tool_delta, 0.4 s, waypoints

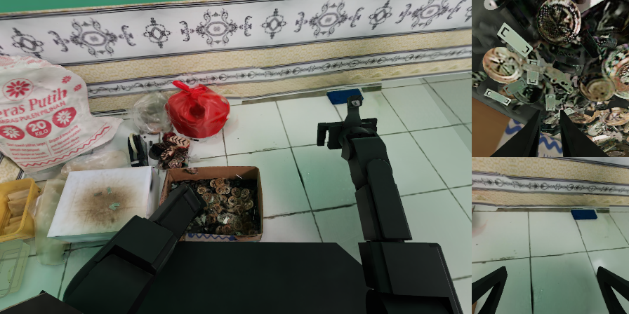R 305 483 392, 10 52 85, 99 -17 -1, 99. L -142 775 200, 9 99 -11, 78 0 62, 21. Base. Camera 835, 1 86 50, 100 -1 0

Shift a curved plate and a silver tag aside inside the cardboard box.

R500500500500500500499 L501501508500500500501 B500500500
